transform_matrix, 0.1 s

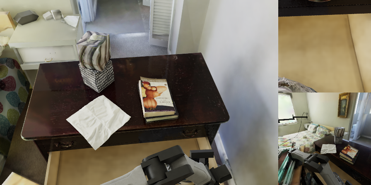R 426 -323 -181, 71 34 -61, 44 -90 0, 31. Camera -102 -276 860, 62 26 -74, 39 -92 0
matrix: 0.548 0.436 0.714 0.426 0.266 -0.900 0.345 -0.323 0.793 0.001 -0.610 -0.181; gripper: 0.031

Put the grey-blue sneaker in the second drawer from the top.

matrix: 0.542 0.437 0.718 0.438 0.285 -0.899 0.332 -0.324 0.791 0.025 -0.612 -0.188; gripper: 0.000
